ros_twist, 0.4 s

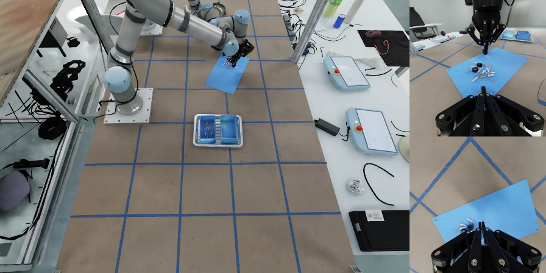R 606 -99 55, -1 0 -100, -71 -70 1, 5. L 554 42 16, 35 -75 -56, -90 -43 0, 0. Camera 419 -1112 993, 0 48 -88, 100 -1 0

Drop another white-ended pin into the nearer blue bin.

right_twist: {linear: {x: 0.000, y: -0.005, z: 0.000}, angular: {x: 0.00, y: 0.00, z: 0.00}}
right_gripper: {position: 0.000}
left_twist: {linear: {x: 0.000, y: 0.000, z: 0.000}, angular: {x: 0.00, y: 0.00, z: 0.00}}
left_gripper: {position: 0.000}
